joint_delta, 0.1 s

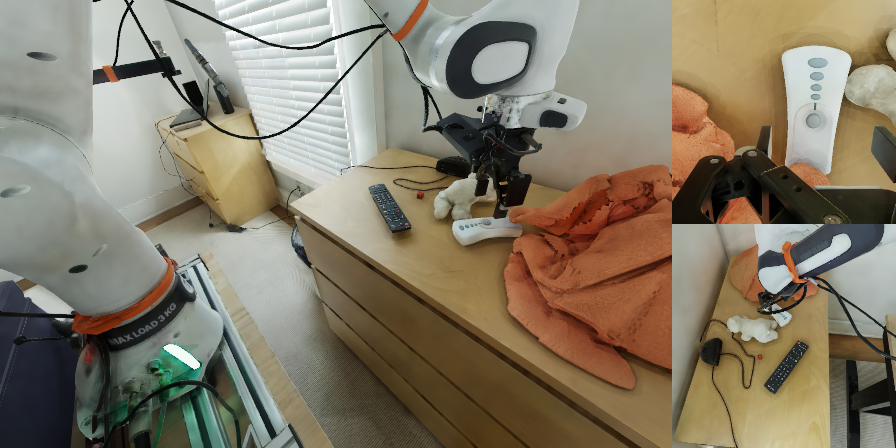R joints 0 31 -20 -109 15 137 6, 596 -201 82, 0 1 -100, 57 82 0, 75. Camera 120 -399 427, 40 68 -61, 79 -60 -15

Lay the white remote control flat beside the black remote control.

R486554514525518529494501
